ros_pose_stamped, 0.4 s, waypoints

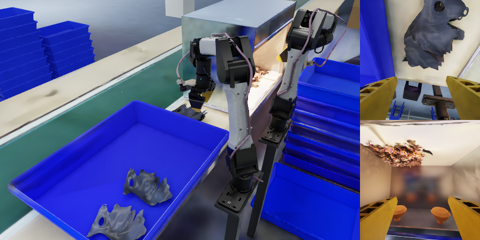R 103 -469 230, 83 -2 -55, 0 100 -4, 94. L 279 -38 118, -3 5 -100, 17 -98 -6, 90. Camera -174 795 686, 46 -68 -56, -83 -56 -1
right_pose: {position: {x: 0.1028, y: -0.4693, z: 0.2296}, orientation: {x: -0.008, y: 0.882, z: -0.018, w: 0.472}}
right_gripper: {position: 0.0943}
left_pose: {position: {x: 0.2786, y: -0.0377, z: 0.1178}, orientation: {x: -0.996, y: -0.087, z: 0.013, w: 0.029}}
left_gripper: {position: 0.0899}

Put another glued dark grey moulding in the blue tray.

right_pose: {position: {x: 0.1028, y: -0.4693, z: 0.2297}, orientation: {x: -0.008, y: 0.881, z: -0.018, w: 0.472}}
right_gripper: {position: 0.0944}
left_pose: {position: {x: 0.2802, y: -0.0361, z: 0.0619}, orientation: {x: -0.990, y: -0.109, z: -0.089, w: 0.003}}
left_gripper: {position: 0.0913}
